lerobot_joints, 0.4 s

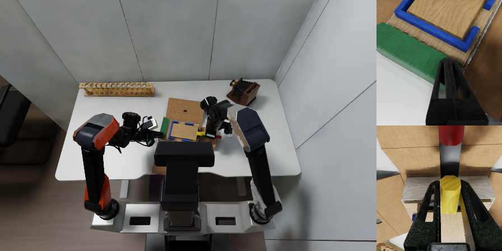R joints 25 125 -85 37 10 128, 340 -106 61, 3 20 -98, -99 15 0, 17. L joints -17 118 -33 -40 -40 37, 331 116 68, 31 -77 -57, -93 -37 0, 0. Camera -114 -35 986, 48 2 -88, 2 -100 -1
{"right_j1.pos": 25.4, "right_j2.pos": 124.8, "right_j3.pos": -85.2, "right_j4.pos": 37.3, "right_j5.pos": 9.6, "right_j6.pos": 127.6, "right_grip.pos": 17, "left_j1.pos": -17.4, "left_j2.pos": 117.5, "left_j3.pos": -33.3, "left_j4.pos": -40.4, "left_j5.pos": -40.3, "left_j6.pos": 36.6, "left_grip.pos": 0}

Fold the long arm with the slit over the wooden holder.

{"right_j1.pos": 25.4, "right_j2.pos": 124.8, "right_j3.pos": -85.2, "right_j4.pos": 37.3, "right_j5.pos": 9.6, "right_j6.pos": 127.6, "right_grip.pos": 0, "left_j1.pos": -13.7, "left_j2.pos": 118.2, "left_j3.pos": -48.3, "left_j4.pos": -24.8, "left_j5.pos": -45.2, "left_j6.pos": 39.1, "left_grip.pos": 0}
